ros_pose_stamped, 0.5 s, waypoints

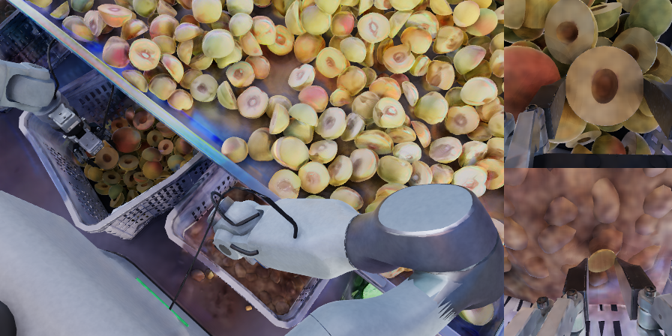R 250 -11 177, 0 21 -98, -100 0 0, 24. L 208 388 126, 0 -34 -94, -100 1 -1, 62. Camera 169 -163 1160, 24 20 -95, 63 -78 -1
right_pose: {position: {x: 0.2496, y: -0.0112, z: 0.1774}, orientation: {x: -0.701, y: 0.705, z: 0.075, w: 0.074}}
right_gripper: {position: 0.0240}
left_pose: {position: {x: 0.2079, y: 0.3884, z: 0.1262}, orientation: {x: 0.692, y: -0.700, z: 0.125, w: 0.122}}
left_gripper: {position: 0.0618}

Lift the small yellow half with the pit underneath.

right_pose: {position: {x: 0.2486, y: -0.0111, z: 0.1848}, orientation: {x: -0.702, y: 0.705, z: 0.075, w: 0.073}}
right_gripper: {position: 0.0390}
left_pose: {position: {x: 0.2078, y: 0.3884, z: 0.1340}, orientation: {x: 0.692, y: -0.700, z: 0.125, w: 0.122}}
left_gripper: {position: 0.0759}
